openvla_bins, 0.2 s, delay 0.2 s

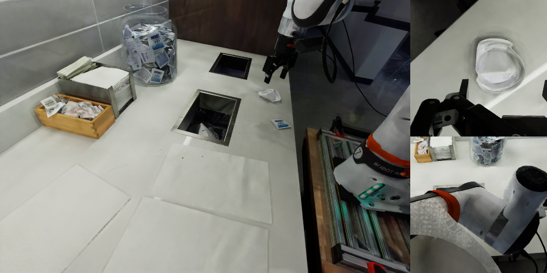R 272 -220 780, -9 73 68, -83 32 -46, 87. Camera 419, 9 -73 -67

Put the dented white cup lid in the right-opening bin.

126 142 141 128 129 130 255
